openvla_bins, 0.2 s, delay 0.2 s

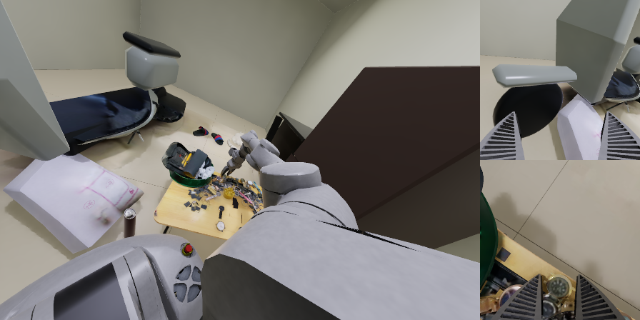R -111 106 998, -52 60 61, 75 -2 66, 46. L -561 162 114, -75 -35 56, 66 -45 60, 119. Base. Head -52 45. Camera 653, 43 -75 -51

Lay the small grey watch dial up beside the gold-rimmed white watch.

128 127 128 129 128 127 76 128 128 128 128 128 128 253 128 128 128 128 128
